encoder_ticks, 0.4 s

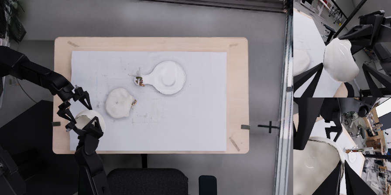R joints -102 42 92 -115 -59 16 47, 435 -44 253, 53 55 -65, 76 3 65, 8. L joints 54 -38 -52 110 112 -1 -43, 395 8 221, 4 -98 -18, -74 -16 66, 99. Camera 623 -142 1515, 3 4 -100, 82 -57 0
885,2521,3099,741,1374,2226,2581,8,2658,1611,1462,3295,3323,2040,1558,99

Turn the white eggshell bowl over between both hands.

885,2521,3099,741,1374,2226,2578,0,2655,1626,1452,3279,3315,2039,1558,99
